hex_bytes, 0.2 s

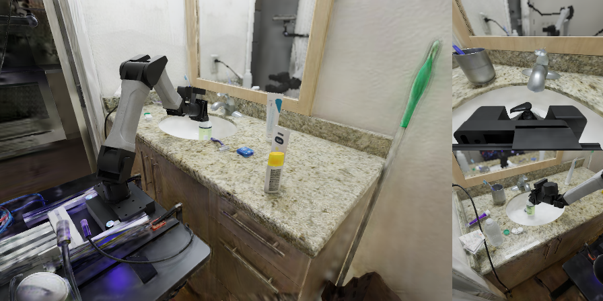R -98 369 1076, 49 27 83, 86 1 -51, 22. Camera 374, 1 45 89, 100 -2 0

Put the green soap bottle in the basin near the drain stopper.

8008008007FE8097F6FFF
